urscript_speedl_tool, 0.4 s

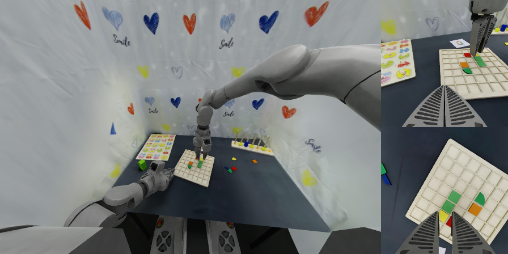R 68 548 479, 0 100 -1, -98 0 -18, 28. L -105 556 391, 35 58 74, 90 1 -43, 0. Base. Camera 582, 0 54 84, 100 0 0

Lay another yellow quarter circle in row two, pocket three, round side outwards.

speedl(in_tool([0.004, -0.130, -0.019, 0.01, -0.02, -0.70]), a=5) # right
rq_move(187) # right
speedl(in_tool([0.000, 0.000, 0.000, 0.00, 0.00, 0.00]), a=5) # left
rq_move(255) # left
set_base([0.000, 0.000, 0.000])
